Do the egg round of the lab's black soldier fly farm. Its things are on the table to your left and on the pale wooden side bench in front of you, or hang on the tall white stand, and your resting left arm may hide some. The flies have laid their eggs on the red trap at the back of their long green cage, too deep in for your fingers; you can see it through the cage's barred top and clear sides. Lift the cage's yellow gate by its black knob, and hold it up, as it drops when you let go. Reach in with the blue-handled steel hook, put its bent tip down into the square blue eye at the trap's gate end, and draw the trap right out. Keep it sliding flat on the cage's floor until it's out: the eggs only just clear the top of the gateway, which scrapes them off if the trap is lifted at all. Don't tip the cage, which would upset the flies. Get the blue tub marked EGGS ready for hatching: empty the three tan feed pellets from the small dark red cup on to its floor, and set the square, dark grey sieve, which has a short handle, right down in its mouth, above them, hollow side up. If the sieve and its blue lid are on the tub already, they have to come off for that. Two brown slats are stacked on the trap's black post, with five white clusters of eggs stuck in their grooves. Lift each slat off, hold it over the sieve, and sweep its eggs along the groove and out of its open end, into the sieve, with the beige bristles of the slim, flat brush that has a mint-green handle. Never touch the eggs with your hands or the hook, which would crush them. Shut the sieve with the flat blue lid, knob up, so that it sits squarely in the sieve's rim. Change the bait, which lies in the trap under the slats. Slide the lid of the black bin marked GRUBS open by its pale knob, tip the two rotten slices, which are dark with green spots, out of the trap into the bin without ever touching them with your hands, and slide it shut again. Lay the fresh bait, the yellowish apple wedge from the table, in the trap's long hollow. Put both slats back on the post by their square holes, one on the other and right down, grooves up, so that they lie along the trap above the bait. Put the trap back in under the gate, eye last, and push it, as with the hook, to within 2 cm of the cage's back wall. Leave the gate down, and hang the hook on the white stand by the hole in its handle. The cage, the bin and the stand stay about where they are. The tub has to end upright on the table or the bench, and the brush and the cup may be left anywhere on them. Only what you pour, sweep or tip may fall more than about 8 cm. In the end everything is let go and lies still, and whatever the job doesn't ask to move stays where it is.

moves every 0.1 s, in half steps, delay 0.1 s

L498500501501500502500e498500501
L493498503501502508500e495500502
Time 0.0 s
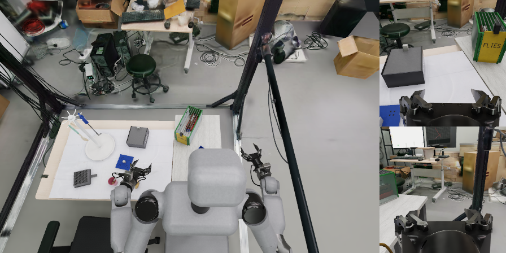C562 R586813378474528593597504526088e594780219 L424813350522559578596500473088e424764203

L484496507503506516500e486498504
L477490513505512522500e479498507
L469486514507514530500e474498510
L460484518508516536500e470496511
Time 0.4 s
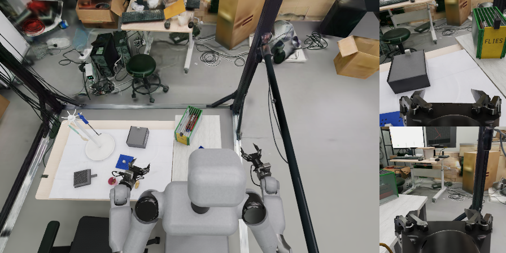C562 R586813378474528593597504526088e594780219 L419811352518559579593516467088e421764205

L459482521507520541500e465496514
L453478523506524548500e460494518
L452474526506526552500e458492519
L451470529508528556500e457490522
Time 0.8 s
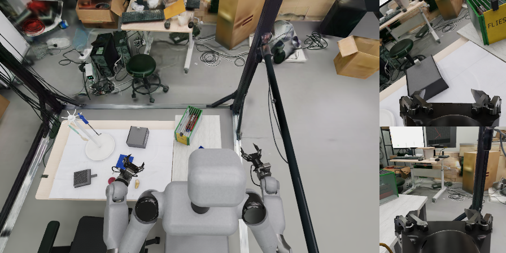C562 R586813378474528593597504526088e594780219 L410807356511560579575547454088e414763208

L451470529507530558500e455490522
L450470529504532562500e454488525
L448468530501534565500e451488529
L445464529500534568500e450486531
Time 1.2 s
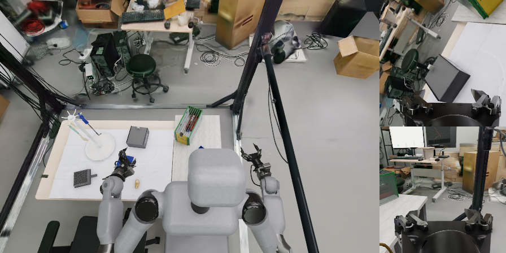C562 R586813378474528593597504526088e594780219 L400801362502561579535574442088e405760212

L441462529498532569500e452484530
L438460528495530571500e454484534
L434456528493528571500e453484537
L432448529492524570500e455482536
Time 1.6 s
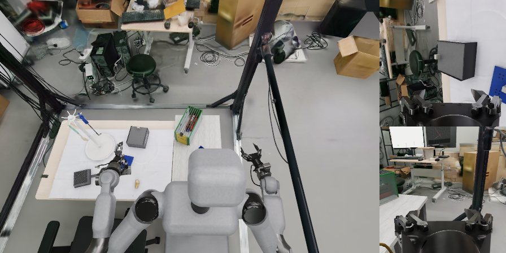C562 R586813378474528593597504526088e594780219 L387793367488561578481576438088e395757219

L429444528491520568500e457480537
L429436528491518568500e461480535
L428432526490516566500e465482534
L430426525491512563500e467482535
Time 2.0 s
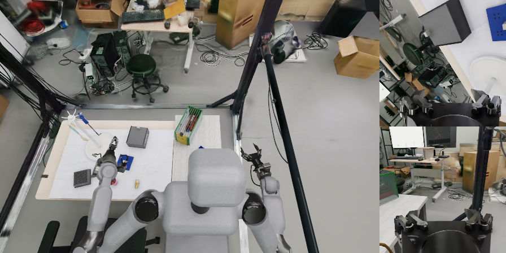C562 R586813378474528593597504526088e594780219 L372781372469556577440551438088e388753226

L434422523493508558500e471482533
L441422520493506553500e472482530
L448424517494502549500e476484529
L456428514496500544500e479486527
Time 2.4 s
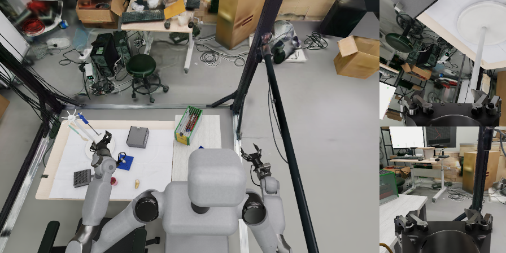C562 R586813378474528593597504526088e594780219 L359765376452545575423520439088e382750232

L465434514497500537500e484488523
L471446509497500528500e486490517
L481458506498500521500e491492513
L488474503499498512500e494496507
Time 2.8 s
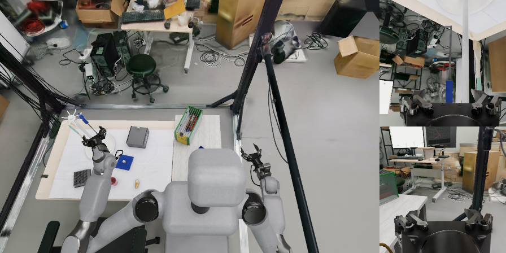C562 R586813378474528593597504526088e594780219 L354754378443535575421502439088e379748235

L495492502e497498503
L499496503
hold
hold
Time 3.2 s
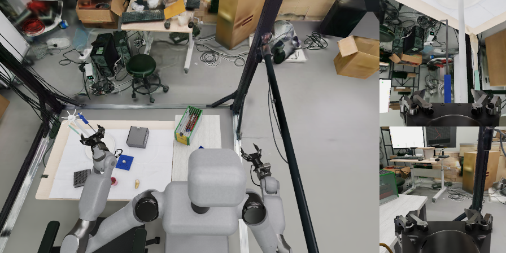C562 R586813378474528593597504526088e594780219 L353753378442534574421500438088e379747237

hold
L494504507500500500460
L489506514500500500460
L478510525500500500460
L473512532500500500473
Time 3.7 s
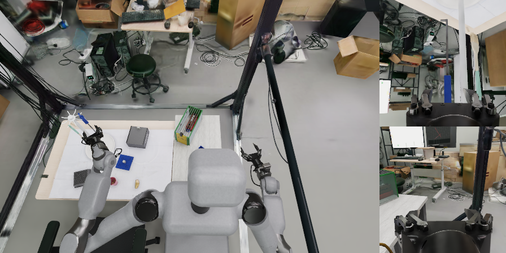C562 R586813378474528593597504526088e594780219 L352754380442534574421500439054e378747238

L467516535500500500485
L468516536501500502494
L469516534
L471516533
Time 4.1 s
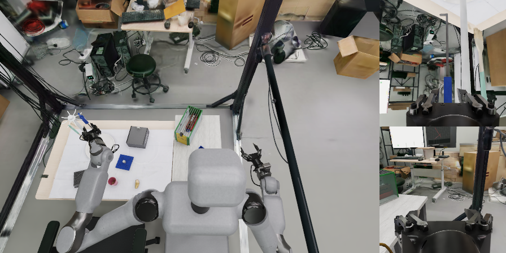C562 R586813378474528593597504526088e594780219 L346757388442534574421500439034e374743244

L474512529
L477512526
L482508519
L488506512
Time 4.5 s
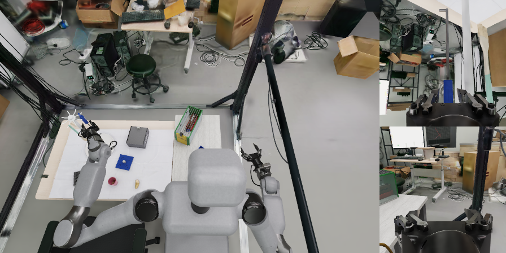C562 R586813378474528593597504526088e594780219 L341759393442534574421500439034e372741248

L494502507498500501473
L500500504498500501473
L501500502500500500482
L498500501502500499490
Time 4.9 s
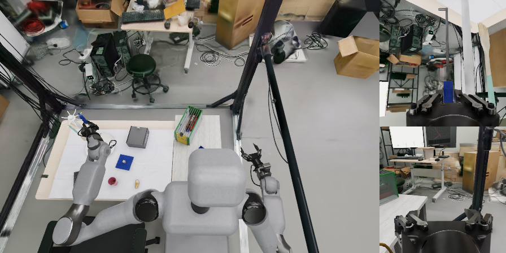C562 R586813378474528593597504526088e594780219 L341760394442534574421499439018e372740249

L498500501500500500490
L500500500500500500490
L500496500
L501494502
L507492506
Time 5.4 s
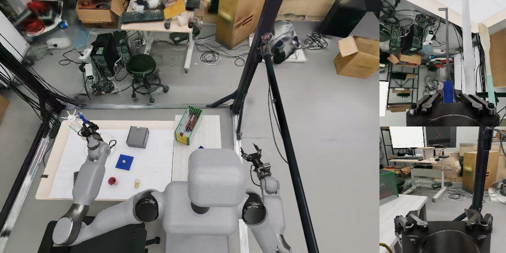C562 R586813378474528593597504526088e594780219 L341760394442534574421499439018e371740250

L513488509
L519488513
L523490516
L523490518
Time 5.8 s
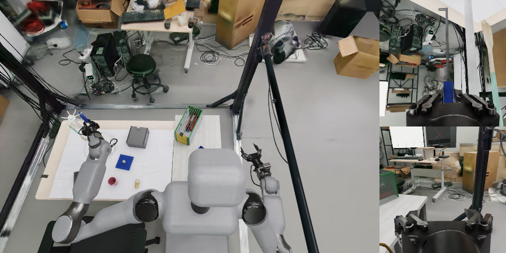C562 R586813378474528593597504526088e594780219 L343758396442534574421499438018e371739252

L523490518
L523490516
L519492513
L514494511
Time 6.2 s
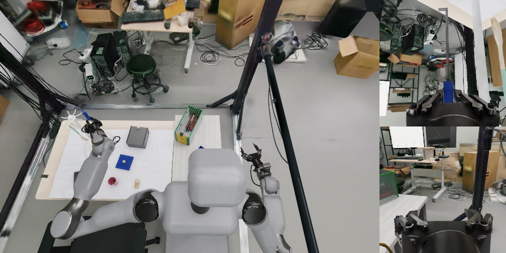C562 R586813378474528593597504526088e594780219 L346757399442534574421499438018e369736255

L513494509
L513494509
L513492509
L513494509
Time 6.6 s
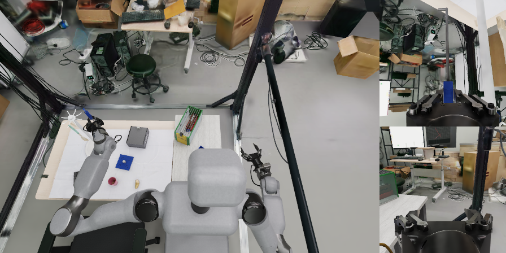C562 R586813378474528593597504526088e594780219 L348756400442534574421499438018e369735257

L510496507
L508498503
L504496500
L503496501
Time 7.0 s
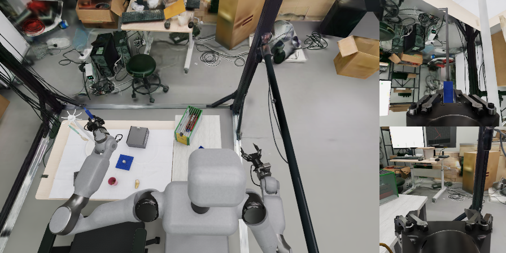C562 R586813378474528593597504526088e594780219 L349756401442534574421499439018e368735258

L503496501
L503498501
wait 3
L503502501e500500500
L507510501500502496490e501502497
L516522502499502487490e501504497
L527534501500504480490e502506495
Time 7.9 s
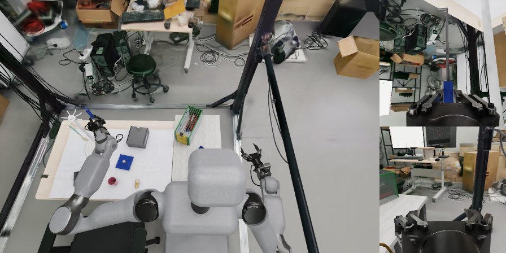C562 R586813378474528593597504526088e594780219 L351757401444536574421501439018e368735258

L534542502501504478490e502508495
L543552498500504471490e503510492
L555558499500506465490e503512492
L564558500501506462490e503512492
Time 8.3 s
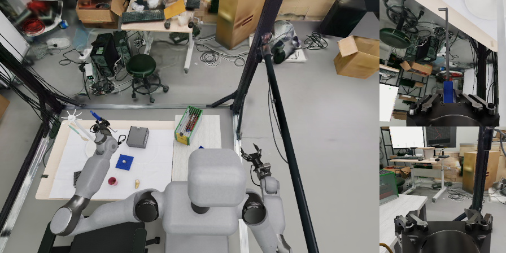C562 R586813378474528593597504526088e594780219 L360767401456547576421519442018e369737257

L572558498501504458490e503514492
L582558496501504453490e505516491
L589554497503504448490e507518490
L597550496502504446490e507520490
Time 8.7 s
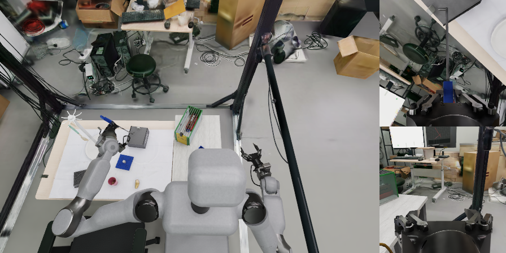C562 R586813378474528593597504526088e594780219 L377779401476558578430546445018e370740256

L600542494501502445490e507520490
L605534494501500440490e507522492
L605526494502496437490e507524492
L604518492501494438490e507524492
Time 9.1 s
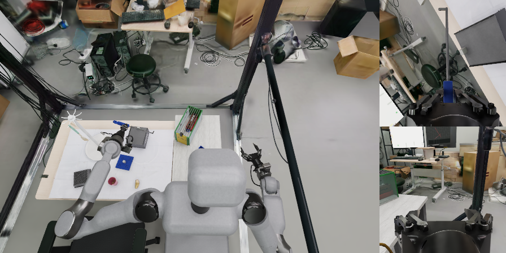C562 R586813378474528593597504526088e594780219 L398786400502561579457572445018e371744254

L606510492500494436490e508524494
L602500493500492436490e508526494
L595496492497490435490e509526496
L591492492494490434490e509526496
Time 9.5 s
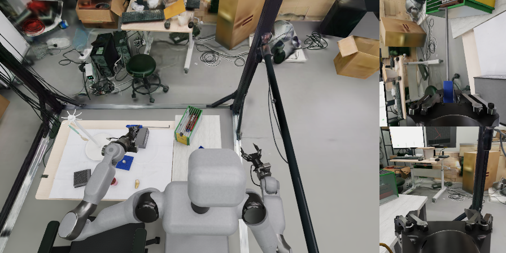C562 R586813378474528593597504526088e594780219 L419787399525556579497582443018e373749253

L584488493493488437490e510528498
L578486493490488439490e511528500
L575486492487488438490e511528500
L567486494486486440490e511528500
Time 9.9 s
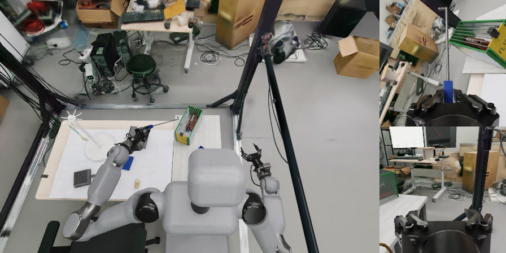C562 R586813378474528593597504526088e594780219 L435784397541546579538569439018e375754253

L564490491483486444490e511528500
L561492490482488445490e512526501
L559492489481490447490e510526502
L556496488478490451490e511524504
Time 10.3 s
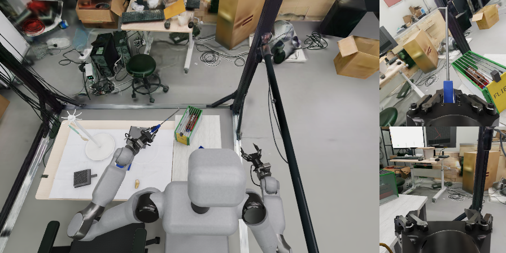C562 R586813378474528593597504526088e594780219 L448782395551538577567539437018e377759253

L555498486477492453490e511524504
L554498484477494458490e511524504
L550500484478494462490e511522504
L551498481479496463490e509520505
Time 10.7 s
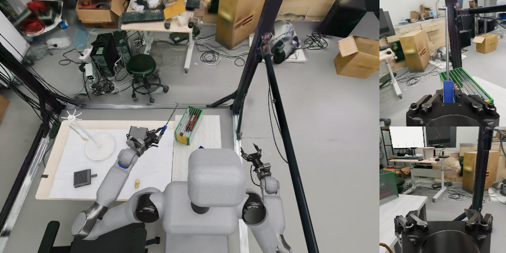C562 R586813378474528593597504526088e594780219 L458782392558534574577505437018e378763254

L548502480478498466490e509518505
L545500482481500471490e508518507
L541500484482500475490e508516507
L536500484484500479490e507514506
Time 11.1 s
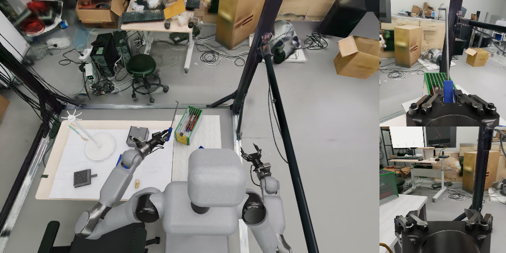C562 R586813378474528593597504526088e594780219 L466782389564532570577482439018e380766255

L533500485485502482490e506512504
L527498488489502485490e504510505
L518498492493500490490e503506503
L511500495495500494490e503504501
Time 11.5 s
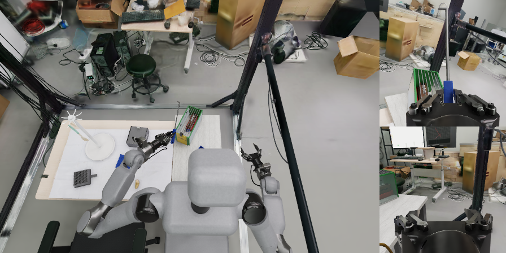C562 R586813378474528593597504526088e594780219 L472781386568531567573467441018e381768256

L505500498e503504501
hold
hold
hold
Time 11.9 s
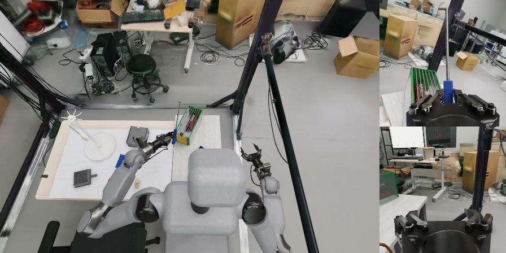C562 R586813378474528593597504526088e594781220 L473781386569531566573465441018e381768256

hold
R491506504500498504500e498506505
R465518514498492514500e494522520
R425532528496486530500e489544543
R383538542496478544500e481562566
R344530553496468554500e477574590
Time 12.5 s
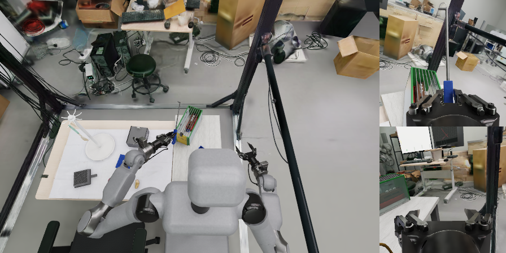C562 R571817383460523589591523535088e592788229 L473781385569531566573465441018e381769256

R312508559498458563500e472578614
R289480558499450566500e471574634
R279448550501444565500e468564648
R284420536504440562500e467550660
